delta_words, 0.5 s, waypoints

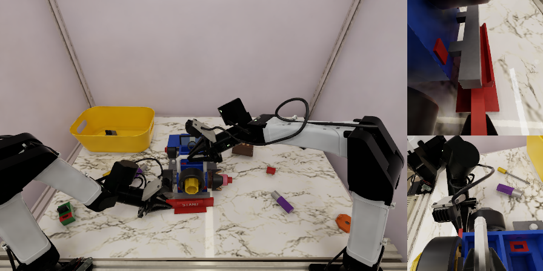R -34 462 440, -87 47 -12, -4 17 98, 12. L -115 625 368, 86 50 5, 6 0 -100, 11. Camera 647, 1 65 76, 100 -1 0

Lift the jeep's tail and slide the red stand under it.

R right 2 down 18 near 5 tipaway 1 tipright 2 close 12 L near 1 tipaway 0 close 11
